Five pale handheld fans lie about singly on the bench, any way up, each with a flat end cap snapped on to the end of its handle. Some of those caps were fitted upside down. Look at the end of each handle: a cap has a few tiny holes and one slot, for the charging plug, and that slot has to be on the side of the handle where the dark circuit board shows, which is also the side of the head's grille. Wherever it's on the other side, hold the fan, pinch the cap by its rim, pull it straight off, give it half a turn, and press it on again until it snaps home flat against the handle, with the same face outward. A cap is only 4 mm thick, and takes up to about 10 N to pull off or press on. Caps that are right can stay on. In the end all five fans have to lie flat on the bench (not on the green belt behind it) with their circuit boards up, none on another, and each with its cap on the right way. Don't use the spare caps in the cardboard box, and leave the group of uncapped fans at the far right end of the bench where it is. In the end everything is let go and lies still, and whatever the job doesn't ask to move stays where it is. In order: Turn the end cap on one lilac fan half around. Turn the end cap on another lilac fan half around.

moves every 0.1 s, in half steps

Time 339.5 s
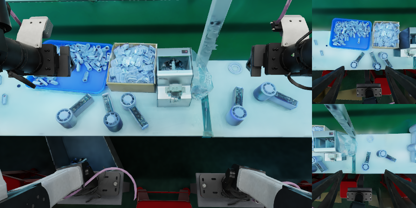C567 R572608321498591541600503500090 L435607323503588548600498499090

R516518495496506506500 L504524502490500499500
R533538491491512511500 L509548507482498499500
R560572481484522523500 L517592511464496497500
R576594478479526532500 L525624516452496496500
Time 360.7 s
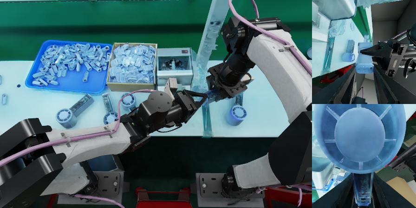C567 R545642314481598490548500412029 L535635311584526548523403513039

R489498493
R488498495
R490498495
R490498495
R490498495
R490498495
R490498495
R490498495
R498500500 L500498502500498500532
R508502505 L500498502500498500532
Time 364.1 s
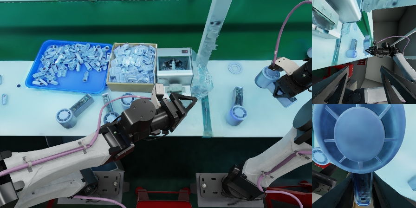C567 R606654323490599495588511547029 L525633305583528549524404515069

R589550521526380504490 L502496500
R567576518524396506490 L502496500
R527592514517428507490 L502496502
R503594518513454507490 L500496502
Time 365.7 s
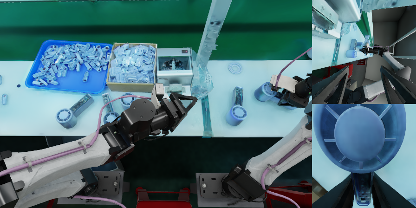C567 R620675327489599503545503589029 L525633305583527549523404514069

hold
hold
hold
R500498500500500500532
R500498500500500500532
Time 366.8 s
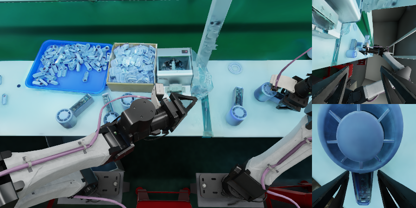C567 R619675327488599503545503589060 L525633305583527549523404514069

R502446500
R496410504500506498500
R490382505500514498500
R452386520498548496500
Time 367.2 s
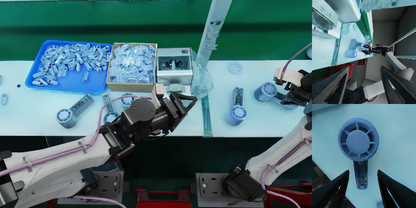C567 R619665329488599503548503587060 L525633306583527549523404514069

R421400532498582496500
R394436539496608500500
R392466541494624500500
R402500542494634500500
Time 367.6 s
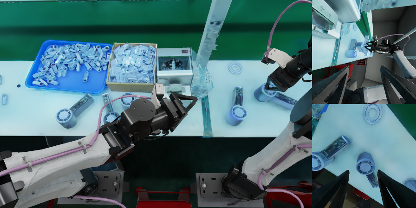C567 R601655335490599504580506560060 L525633306583527549523404514069

R416518549496640496500
R427532554501638490500
R435536559505634488500
R460530551509610487500
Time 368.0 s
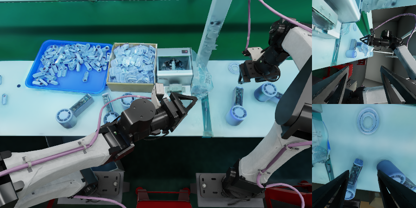C567 R584661340494600501600506506060 L525633306583527549523404514069

R482524543511588489500
R506516531511560491500
R518512522509538491500
R519510514505522492500
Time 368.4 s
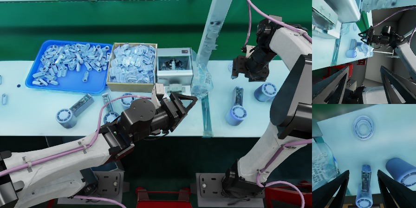C567 R581662343496600505598505480060 L525633306583527549523404514069

R519510510505514492500
R517510509505510492500
R517508509505508492500
R513506507502504494500
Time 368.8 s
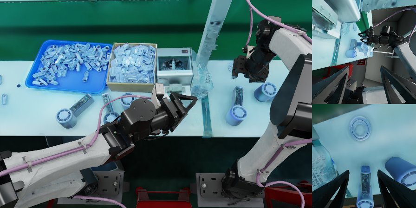C567 R582663343498600505597503476060 L525633306583527549523404514069

R511504507
R506502502
hold
hold
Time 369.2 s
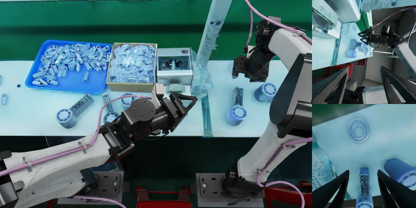C567 R583664343500600506597502475060 L525633306583527549523404514069

hold
hold
R481476490503500508490 L473510506497502514495
R459456483505500516490 L447518512492502527495
R426418468508498529494 L402536522484504553490
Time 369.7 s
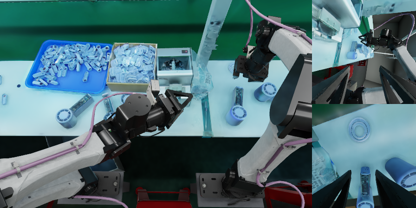C567 R582664343498600506597503475051 L522631308581529550525404515065

R399384454511498541500 L374564520474508574491
R376366442514498549500 L353594510465512589494
R361366434511498555500 L344620493456516599500
R353380428509498561500 L339628479448518600500
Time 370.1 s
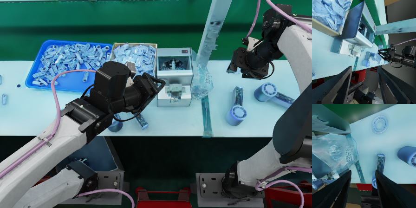C567 R566644337478596515594525477051 L498633320562559552556421524056

R350390423507498565500 L336624472446520600500
R344404419506498569500 L334614472446520598500
R340408419506498571500 L330602472448520596500
R334422418510498573500 L334590474450518592500
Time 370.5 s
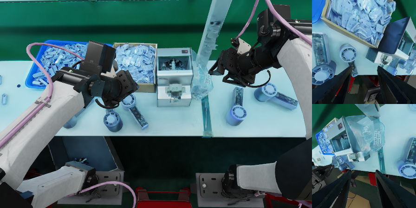C567 R544632325451585518583552479051 L475646324530589535583458536056

R330434422512498575500 L337580477455516589500
R329454428514498577500 L370560473462514573500
R332464440517500580500 L398546472467512557500
R338480450521502580500 L434528468475510538500
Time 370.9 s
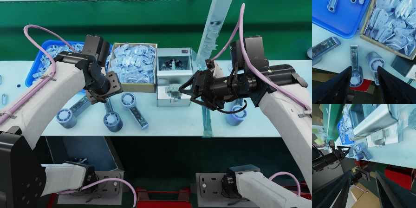C567 R518633309427566519563575481051 L458653326502597523593490536056

R341486459523502580500 L458520470480508524500
R348484469526504578500 L472516470483506517500
R355476480530506579500 L480516470483504511500
R384460496530510569500 L482516470483502511500
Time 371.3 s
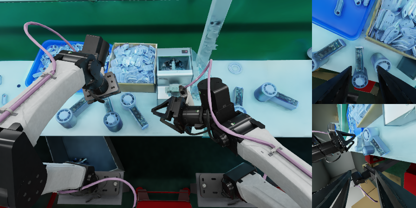C567 R499642299413547518544588482051 L456654325497597523594495534056

R405450502531510561500 L484516473483502509500
R439438513528512548500 L488514475485502507500
R466422523529512539500 L492510481490500505500
R484418527528510530500 L495504490494500501500
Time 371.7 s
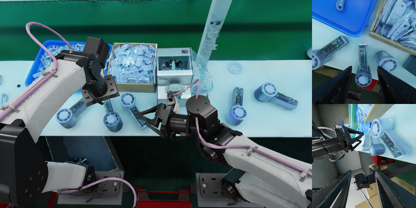C567 R488643298407529523526595486051 L454655322494598517594500533056

R491438517520504520500 L499504494
R495456510515502513500
R496464504513500511500
R496468502511500509500
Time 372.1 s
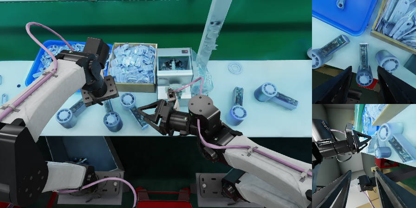C567 R487639300406523526521597490051 L454655322494599516594501533056

R498476502509500507500
R500486500506498502500
hold
hold
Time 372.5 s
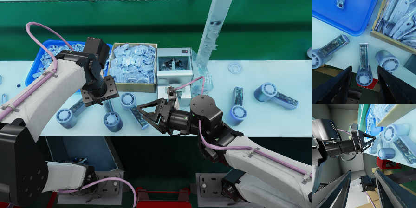C567 R487636300406520527519598493051 L454655322494599516594501533056

hold
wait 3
R498504498
hold
hold
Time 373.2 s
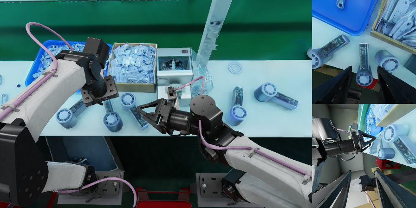C567 R487637300406520527519598494051 L454655322494599516594500533056

hold
L500522498500500500495
L498542496500500500495
L498564496500500500490
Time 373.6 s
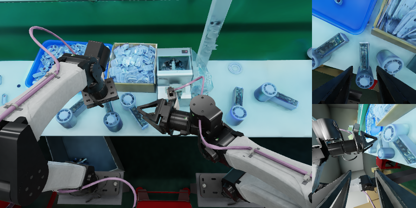C567 R487637300406521526520598493051 L454660320494599514594501533050

L500572500502498500492
L501568510506498500495
L503560516508500499500
L502546520510500499500
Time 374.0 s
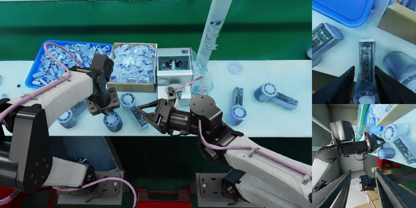C567 R487637300406520526519598494051 L453671319493599512594502533043

L502536520510498499500
L503520518508500499500
L503508514506498500500
L501502510
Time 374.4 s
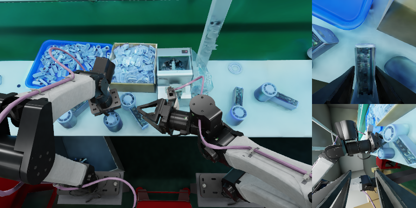C567 R487637300406521526520598493051 L454675320494599514594501533043

L501500506
L500500504
hold
hold
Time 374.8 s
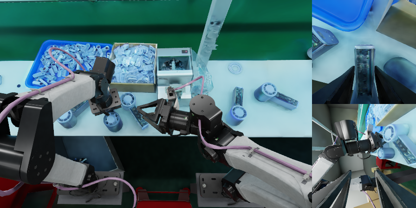C567 R487637300406521526520598493051 L454675321494599515594501534043

hold
hold
hold
hold
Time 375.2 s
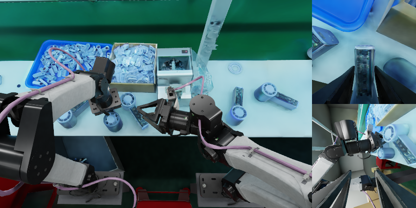C567 R487637300406521526520598493051 L454675321494599515594501535043

L498500500500502500460
L498500500500502500460
L498500500500502500472
L500500500500502500471
L500500500500502500471
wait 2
L500472500
L500444498
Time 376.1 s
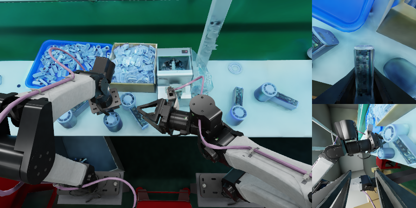C567 R487637300406521526520598493051 L454674321494599514594501534030

L504402498504522496490
L508364501509542493490
L512376495513570489490
L516410481509590487490
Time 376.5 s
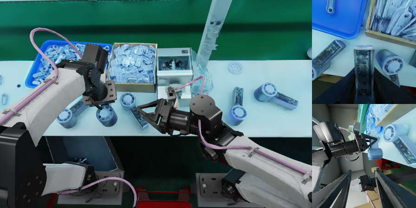C567 R487637300406521526520598493051 L454658322499598522599498514030

L519450467505604488490
L525464468505614486490
L528464474509618483490
L530462476514620481490
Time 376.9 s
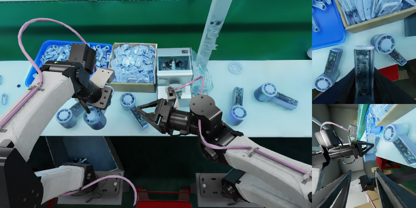C567 R487637300406521526520598493051 L455655318511597519595495470030

L532458477516620479490
L534452479518622477490
L536446483520622476490
L535446485520622474490
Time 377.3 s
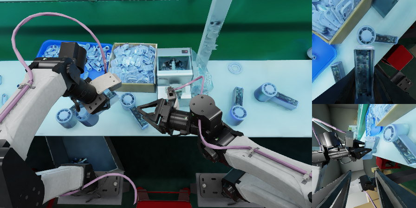C567 R487637300406521526520598493051 L457651314529595511558492419029

L536452479516622473490
L534456475514620473490
R484502505500502502500 L532456473512612475490
R467504511 L530456472512602475490
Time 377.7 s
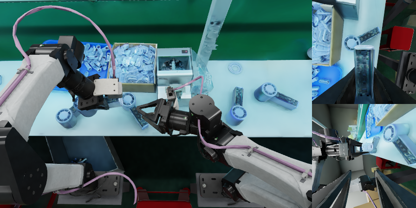C567 R486638300406521526520598493051 L459647312537593497504495400030

R455506516 L528460472508582477490
R450500522501502506500 L526464474506568478490
R458492521503504506500 L524468478501544482490
R464490519505504506500 L522472482499526484490
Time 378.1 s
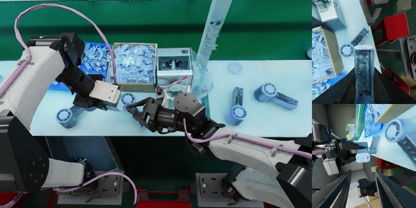C567 R478640302406522524521598492051 L460645310538592488473498404030

R479488512505504506500 L519474486497512486490
R489490507504504504500 L521476488497506486490
R498494504 L521476492497502486490
R500496502 L521476492497500486490
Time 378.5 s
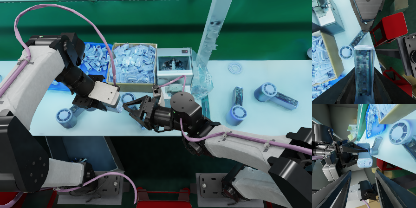C567 R476639303405520525519598494051 L460644309540591486469499405030

R500496500 L517480493497500488490
R500496500 L512486495497500492490
L506492497
L502498498
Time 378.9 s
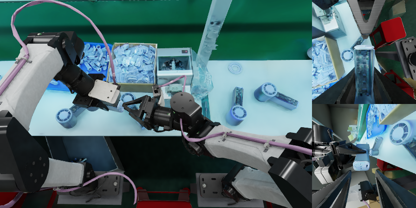C567 R476639304406520526519598494051 L462642308544589485469499405030

L500500498
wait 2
R494496503
R487492509
R481494512
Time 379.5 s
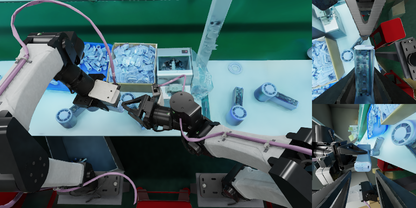C567 R475637304405518526518598494051 L462642308544588485469499405030

R479500512
R485512509
R490514505
R492508505
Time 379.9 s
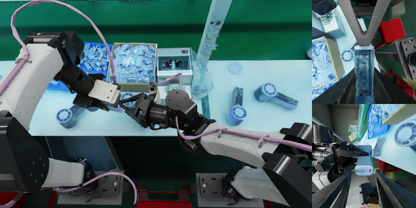C567 R473638305405519526518598494051 L462642308544588485469499405030

R494504505
R496504506
R498504506
R498504504
R498504504
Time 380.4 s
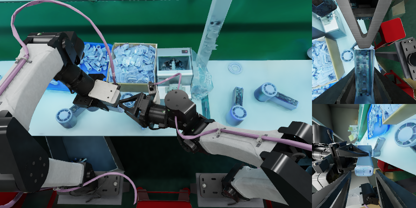C567 R473638305405519526518598494051 L462642308544588485469499405030

R498504504
R498502504
hold
hold
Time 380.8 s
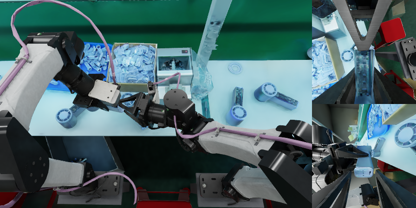C567 R472638306405519526518598494051 L462642308544588485469499405030

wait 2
R502502500500502500495
R502502500500502500495
R502502500500502500490
R500502498500500500490
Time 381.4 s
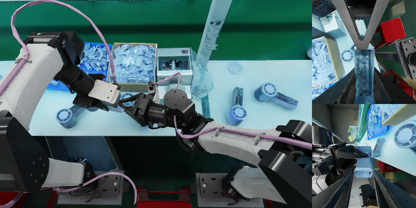C567 R472639306406520527519598493041 L462642308544589485469499405030

R500502498500500500490
R500498498500500500490
R500498498500500500495
R500498498500500500495
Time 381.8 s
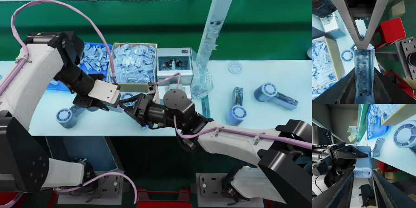C567 R472639306406520527519598493039 L462642308544589485469499405030

R500498498500500500495
R500498498500500500505
hold
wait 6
R508496495
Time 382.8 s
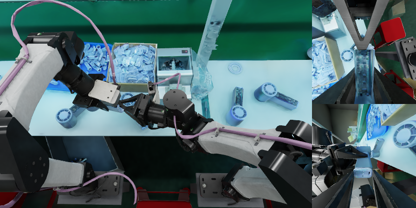C567 R472639306406520528519598493039 L462642308544589485469499405030

R517496493
R523494492
R529494490
R527496490 L500502504
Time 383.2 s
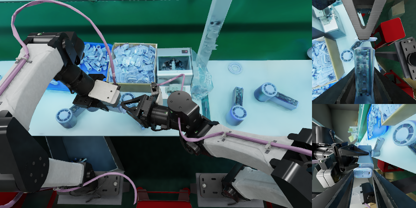C567 R475636304406519528518598494039 L462642308544589485469499405030

R527500492
R520514496521494488500
R514524497542490477500
R510526497588482461500
